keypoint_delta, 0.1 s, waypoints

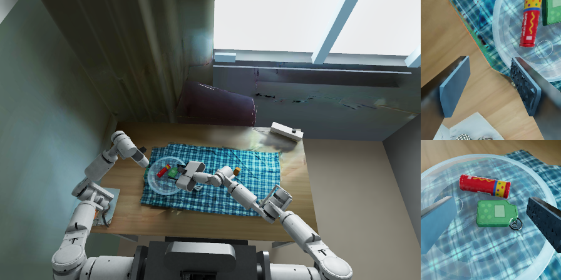R -188 1220 474, -70 61 37, 47 0 88, 75. L -355 1155 506, 6 99 8, 75 1 -67, 41. Camera 1288, 1 87 49, 100 -1 0

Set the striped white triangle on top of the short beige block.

R532476494528528475504528469 L499500501497500501504501495
